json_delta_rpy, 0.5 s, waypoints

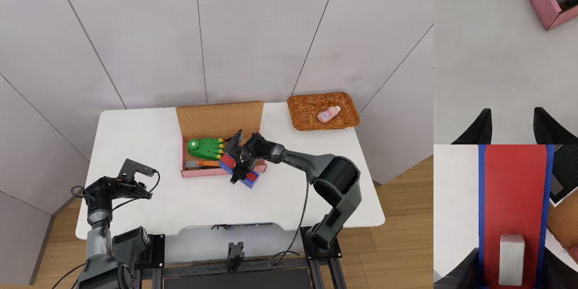R 244 -65 125, 7 11 -99, 79 -61 -2, 46. L 184 303 178, 37 -17 -91, -40 -92 1, 35. Camera -147 23 1051, 48 0 -88, -4 -100 -2

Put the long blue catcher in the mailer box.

{"right": {"position": {"x": 59.1, "y": -22.6, "z": 5.0}, "rotation": {"roll": 0.7, "pitch": -1.8, "yaw": -24.4}, "grip": 0.01}, "left": {"position": {"x": -0.1, "y": -0.2, "z": -1.0}, "rotation": {"roll": 0.1, "pitch": 0.0, "yaw": 0.1}, "grip": 0.36}}
